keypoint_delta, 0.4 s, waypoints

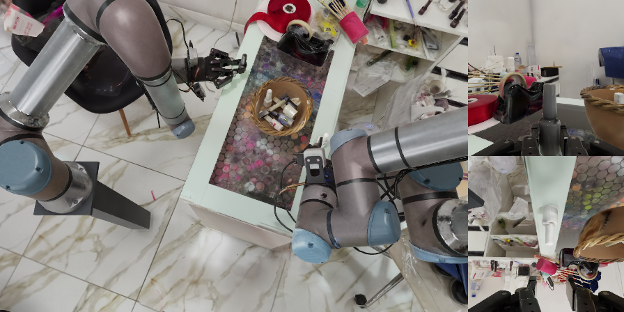R 251 746 289, 32 39 86, -94 2 34, 38. L 25 837 591, 97 14 18, 17 6 -98, 26. Camera 897, 1 95 33, 100 -1 0

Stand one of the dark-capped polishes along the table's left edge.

R500500500496500502504500499 L495529505496493523505498473
